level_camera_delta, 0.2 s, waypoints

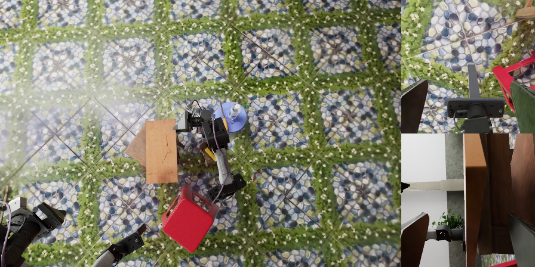R -135 1101 217, -100 4 -3, 4 100 1, 84. L -568 797 -192, -21 89 41, 87 -2 49, 87. Camera 1483, 0 99 17, 100 0 0

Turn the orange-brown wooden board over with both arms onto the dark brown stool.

R481499502497501500501 L500500500
